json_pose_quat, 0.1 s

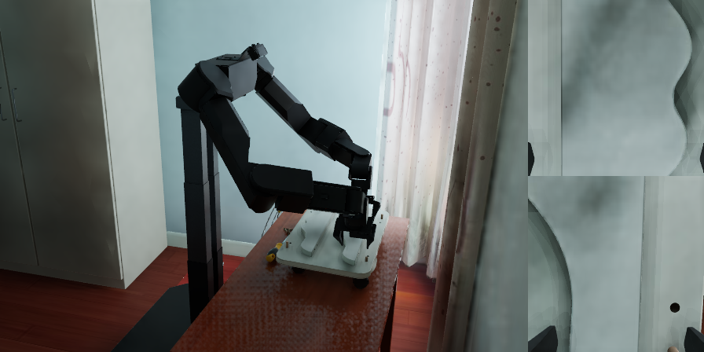R 573 -145 116, 1 36 -93, 100 1 2, 73. L 552 25 114, 3 -35 -94, -100 -1 -2, 99. Base. Camera 760 -1604 863, -29 89 -34, 95 31 0
{"right": {"position": [0.573, -0.145, 0.116], "rotation": [0.124, -0.691, -0.700, -0.134], "gripper": 0.073}, "left": {"position": [0.552, 0.025, 0.114], "rotation": [0.118, 0.697, -0.694, 0.136], "gripper": 0.099}, "base": [0.000, 0.000, 0.000]}

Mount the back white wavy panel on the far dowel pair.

{"right": {"position": [0.574, -0.144, 0.110], "rotation": [0.124, -0.691, -0.699, -0.133], "gripper": 0.075}, "left": {"position": [0.552, 0.023, 0.108], "gripper": 0.100}}
